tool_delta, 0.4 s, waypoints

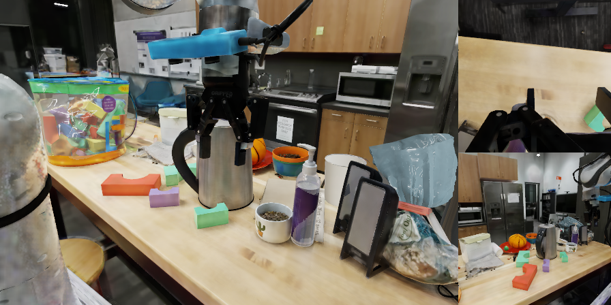R -13 160 428, -7 99 -16, -80 4 59, 67. Camera 383, 0 33 94, 100 1 0

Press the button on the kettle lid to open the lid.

R456560435496495533441
